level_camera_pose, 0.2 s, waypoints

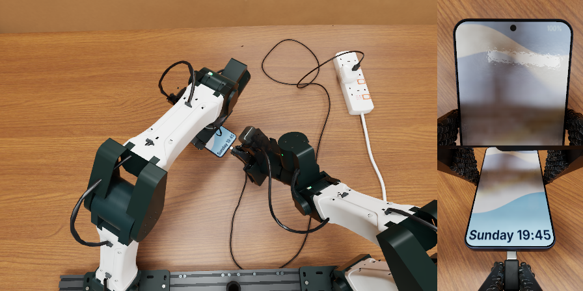R 48 701 243, -71 51 49, 58 2 81, 10. L -45 700 308, -22 96 15, 59 0 81, 76. Camera 789, 0 94 35, 100 0 0
R512675311429551549558502581010 L489675327478596515559500581076

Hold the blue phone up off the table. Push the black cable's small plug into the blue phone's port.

R512675310429550549558503582000 L491676326481597513559501581035
